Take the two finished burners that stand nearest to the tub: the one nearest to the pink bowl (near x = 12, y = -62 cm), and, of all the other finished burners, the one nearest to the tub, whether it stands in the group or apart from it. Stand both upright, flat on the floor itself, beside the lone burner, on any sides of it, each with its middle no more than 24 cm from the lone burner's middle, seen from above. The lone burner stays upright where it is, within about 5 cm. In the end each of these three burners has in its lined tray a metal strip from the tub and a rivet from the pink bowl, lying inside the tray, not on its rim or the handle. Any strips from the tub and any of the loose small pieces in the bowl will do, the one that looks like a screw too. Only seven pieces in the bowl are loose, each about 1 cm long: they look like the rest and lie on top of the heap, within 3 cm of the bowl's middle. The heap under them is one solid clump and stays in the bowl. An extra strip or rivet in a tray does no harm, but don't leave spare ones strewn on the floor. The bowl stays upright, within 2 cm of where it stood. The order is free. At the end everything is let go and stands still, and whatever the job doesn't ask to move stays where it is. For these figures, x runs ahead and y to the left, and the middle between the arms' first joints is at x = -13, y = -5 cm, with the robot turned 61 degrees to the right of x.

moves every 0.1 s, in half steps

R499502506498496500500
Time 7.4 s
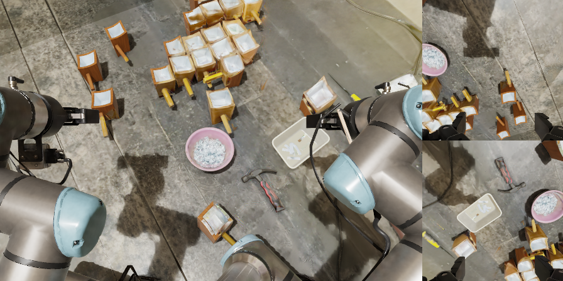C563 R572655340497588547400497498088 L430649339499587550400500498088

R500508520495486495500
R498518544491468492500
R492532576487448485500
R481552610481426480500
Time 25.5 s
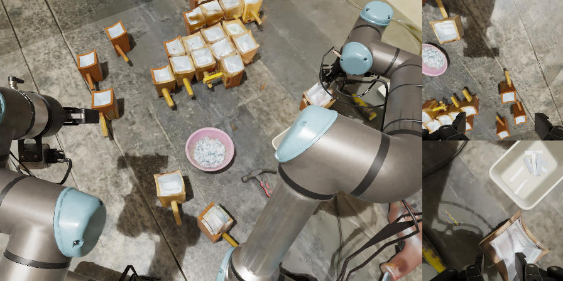C563 R611720413500600500400500506044 L430649339499587550400500498088

R507502530500420500500
R505502527500426500500
R505502525500434500500
R504502521500444500500
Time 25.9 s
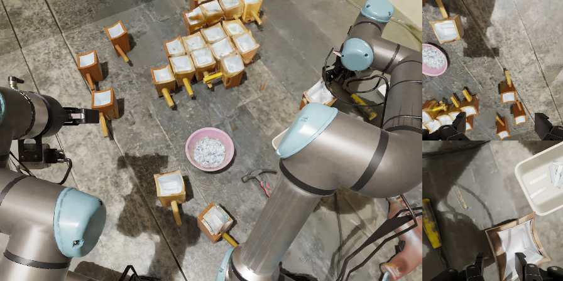C563 R612721417500600500403500474044 L430649339499587550400500498088

R503502517500454500500
R502502513500466500500
R499500508500478500500
R499500506500488500500
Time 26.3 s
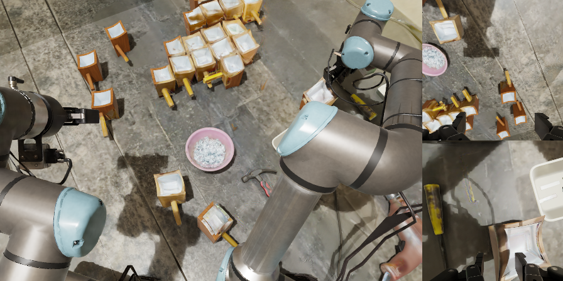C563 R613721418500600500409500460044 L430649339499587550400500498088

R497500504500494500500
hold
hold
hold
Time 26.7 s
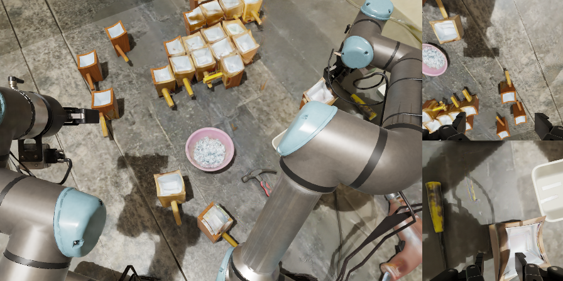C563 R612721419500600500409500458044 L430649339499587550400500498088

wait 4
R498510500
R498520500500498500500
R496532499
R496540499
R498542500
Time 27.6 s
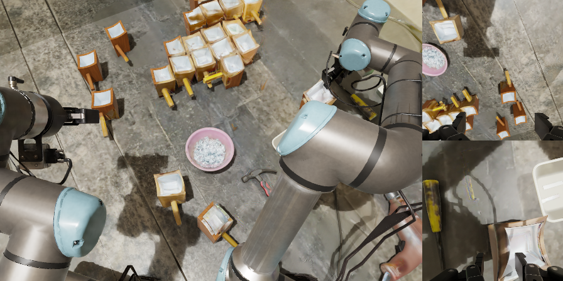C563 R612724419500600500410500457044 L430649339499587550400500498088

R498544500
R500544500
R500546500
R500546500
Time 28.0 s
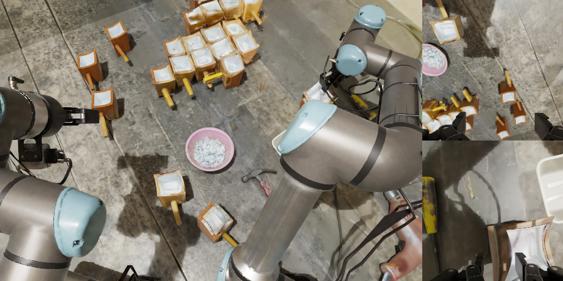C563 R612729419500600500410500457044 L430649339499587550400500498088

R500546498
R500534498
R500524498
R500514500500500500460
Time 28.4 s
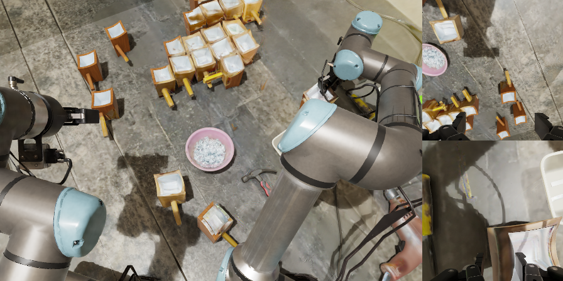C563 R612733419500600500410500457044 L430649339499587550400500498088

R500508500500500500460
R500504500500500500460
hold
R500502500500500500464
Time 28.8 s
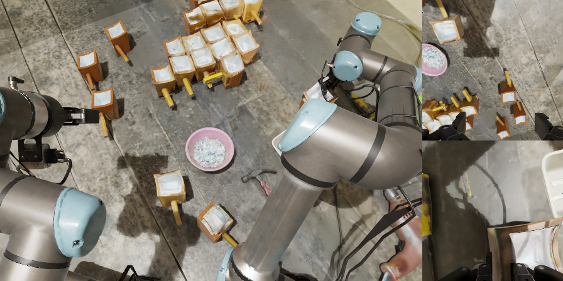C563 R612734419500600500410500457021 L430649339499587550400500498088

R500500500500500500479
R500486500500500500479
R500472498500500500479
R500440498
R500408500
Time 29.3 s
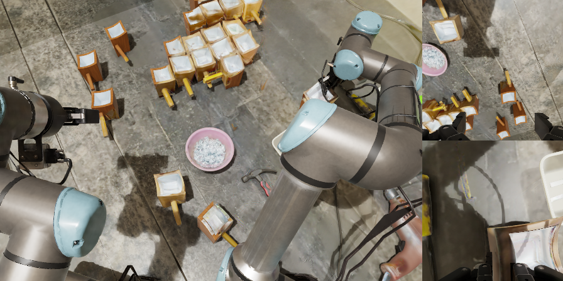C563 R612732418500600500410500457021 L430649339499587550400500498088

R502386502
R502376500
R502402500
R500430500
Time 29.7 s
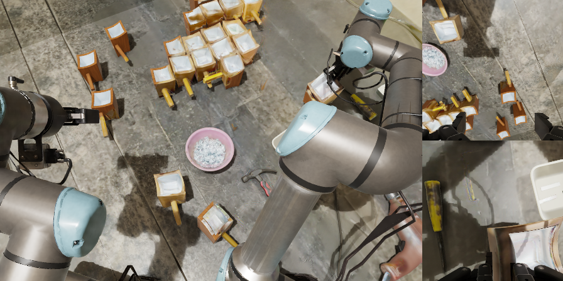C563 R612720419500600500410500457021 L430649339499587550400500498088

R500456500
R500474500
R502484500
R502494500
